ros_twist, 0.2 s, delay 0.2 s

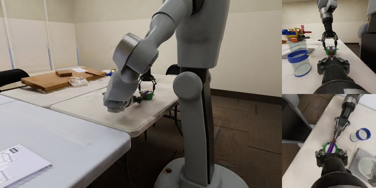R 290 -8 35, -13 23 -97, 88 48 0, 80. L 286 63 21, 7 -96 -26, -100 -7 0, 11. Camera -246 975 371, 49 -82 -29, -86 -51 0

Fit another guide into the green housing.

right_twist: {linear: {x: 0.000, y: 0.000, z: 0.000}, angular: {x: 0.00, y: 0.00, z: 0.00}}
right_gripper: {position: 0.040}
left_twist: {linear: {x: 0.003, y: -0.010, z: -0.002}, angular: {x: 0.00, y: 0.00, z: 0.00}}
left_gripper: {position: 0.000}
